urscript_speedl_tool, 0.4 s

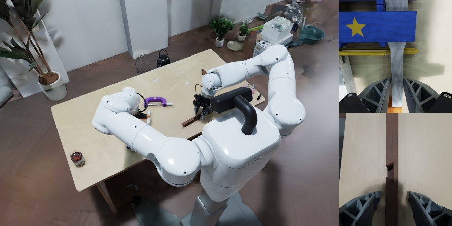R 174 1070 838, -22 97 -13, -54 -1 84, 38. L -193 1079 782, -1 99 16, -100 0 0, 14. Camera 1099, 0 78 62, 100 0 0

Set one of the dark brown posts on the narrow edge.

speedl(in_tool([-0.003, -0.001, 0.010, -0.01, 0.00, -0.01]), a=5) # right
rq_move(255) # right
speedl(in_tool([0.000, 0.000, 0.000, 0.00, 0.00, 0.00]), a=5) # left
rq_move(255) # left
